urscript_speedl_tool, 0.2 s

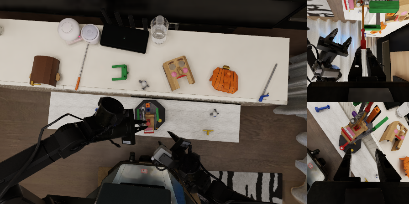R 41 683 -97, -46 64 61, 61 -28 74, 45. L -29 627 -42, 70 71 5, -7 0 100, 12. Camera 870, -1 100 5, 100 1 0

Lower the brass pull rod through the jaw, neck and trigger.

speedl(in_tool([0.000, 0.000, 0.000, 0.00, 0.00, 0.00]), a=5) # right
rq_move(134) # right
speedl(in_tool([0.016, 0.004, 0.014, 0.00, 0.00, 0.00]), a=5) # left
rq_move(255) # left
